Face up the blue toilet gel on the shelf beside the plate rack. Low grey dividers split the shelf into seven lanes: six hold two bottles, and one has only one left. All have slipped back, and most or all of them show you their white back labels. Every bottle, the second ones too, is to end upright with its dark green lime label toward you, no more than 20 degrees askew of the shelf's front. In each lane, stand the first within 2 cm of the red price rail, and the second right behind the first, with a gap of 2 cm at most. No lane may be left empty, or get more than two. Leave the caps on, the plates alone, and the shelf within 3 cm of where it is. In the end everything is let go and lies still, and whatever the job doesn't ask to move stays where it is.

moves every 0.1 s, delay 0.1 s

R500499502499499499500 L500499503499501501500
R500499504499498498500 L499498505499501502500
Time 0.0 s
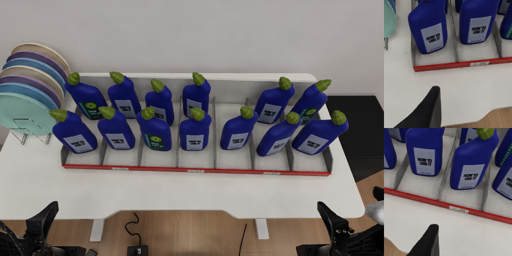C559 R572605277488566574597492523100 L428605275507564577600499491100

R500497512497495494500 L497495516497503506500
R500494519495492490500 L496492526496505509500
R500491532493487484491 L494489541494509514491
R500489540492483481491 L492487551493512517491
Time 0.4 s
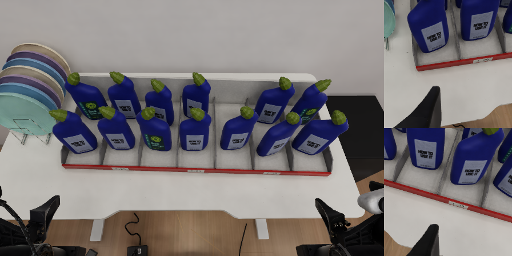C559 R571605281489573568594487530096 L427605281506570571599507486096

R502491548490481479490 L494490561491517519490
R505494552489480478494 L498493566491521519494
R513498556488482479491 L512499568490528519491
R520502558487483480493 L523503568489534519494
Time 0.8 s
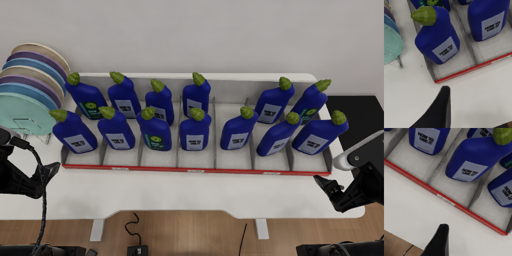C559 R573604296494584553581473552084 L426603300505580560590522462083

R530505558485486483491 L542508565489541518491
R536508557483487485494 L554511562488545518494
R544512554481487488491 L567516556488548518491
R548515551480487490494 L574519550487549518494
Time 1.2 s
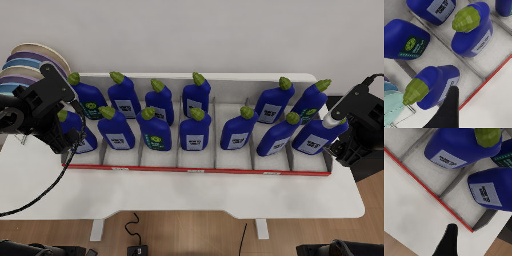C559 R583607316503594535567472569073 L441607321513590541556527421072

R548519544478485493492 L571524540486546517492
R545520540478483496494 L567525534485542517494
R535518531480482498493 L549524526486533515494
R526516524483483500500 L534521521488526513500
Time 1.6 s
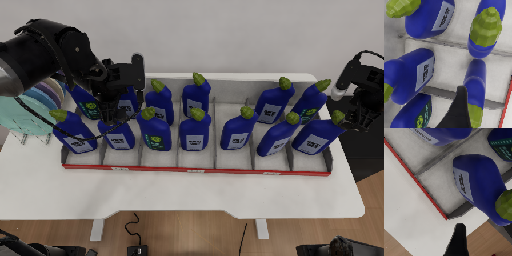C559 R596614332503599513553487584063 L464616334512598519507518402063

R516511514487487500500 L517515513491516509500
R510507508491491500500 L508509508494510506500
R506503502495495500500 L503504503497505504500
R504501499497497500500 L501502500498503502500
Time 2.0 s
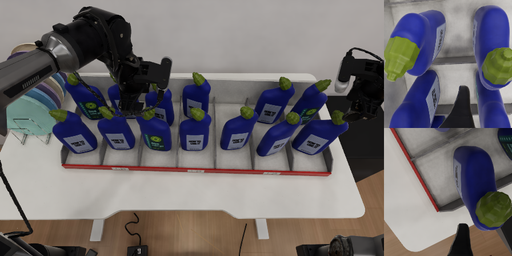C559 R599617336501600503543497590061 L468619339507599510492511401062

R504500499
R504500499
R503500499
R503500499
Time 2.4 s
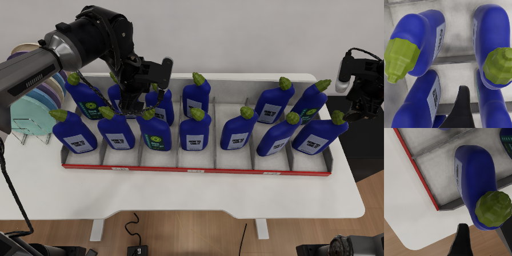C559 R600617336501600502542497590061 L468619339506599510491511401062

R503500499
R502500499
hold
hold
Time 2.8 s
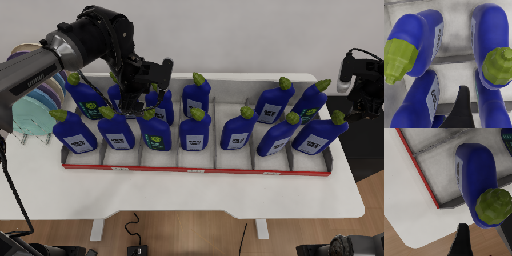C559 R600617336501600501542498591061 L468620338506599509491510401062

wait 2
R501510501 L500510500498500501500
R501520502499501500500 L500520500497500502500
R502536502497501501500 L500535500494500504500
R502548502497501501500 L500547499492500505500
